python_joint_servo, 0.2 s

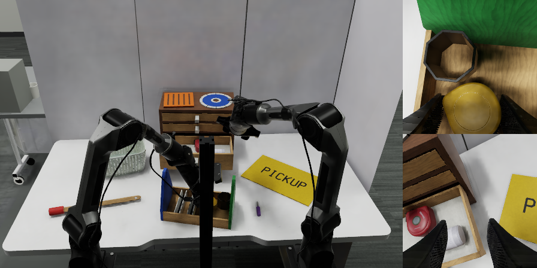R joints 39 96 -66 -50 40 95, 393 -133 211, 71 -6 -70, -32 -92 -25, 40. L joints -48 114 -61 -35 24 84, 236 -33 34, 3 -42 -91, -99 11 -9, 55. Camera -657 28 870, 84 -3 -54, -4 -100 0
right.servo_j([0.675, 1.668, -1.145, -0.877, 0.707, 1.651])
right.gripper.move(0.040)
left.servo_j([-0.843, 1.988, -1.062, -0.613, 0.421, 1.468])
left.gripper.move(0.055)

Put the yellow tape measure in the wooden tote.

left.servo_j([-0.851, 1.991, -1.054, -0.630, 0.423, 1.472])
left.gripper.move(0.014)
